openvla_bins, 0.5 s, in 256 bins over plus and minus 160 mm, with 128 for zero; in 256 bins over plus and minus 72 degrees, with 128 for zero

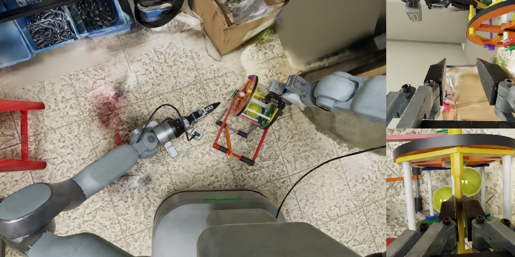R 287 -119 855, -32 -7 94, 40 -91 7, 8. L 86 -85 785, 86 -48 18, -11 16 98, 34. Camera 1105, 9 -5 -100

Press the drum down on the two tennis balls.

120 157 105 128 128 114 0 128 128 128 128 128 128 86
